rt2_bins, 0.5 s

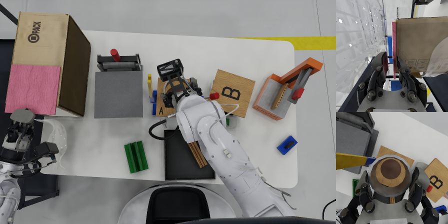R 502 5 201, 54 19 -82, 32 -95 -1, 102. L 435 451 245, 96 -28 -3, -3 0 -100, 22. Camera 300 40 983, 17 0 -99, -3 -100 0

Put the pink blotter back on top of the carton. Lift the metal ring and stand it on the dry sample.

0 128 128 128 128 128 128 119 121 131 128 129 129 128 202
